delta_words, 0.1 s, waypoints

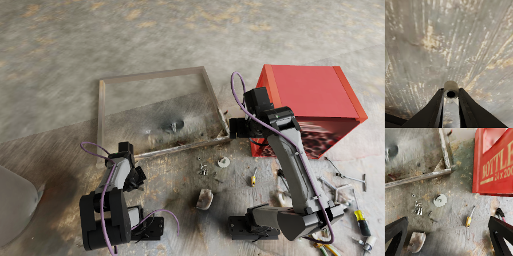R 205 621 414, 0 88 47, 100 -1 1, 90. L -228 877 290, 1 100 -3, 84 0 55, 16. Camera 929, 1 83 56, 100 -2 0

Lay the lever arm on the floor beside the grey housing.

L left 20 down 18 away 2 tipaway 1 cw 7 tipleft 1 close 15
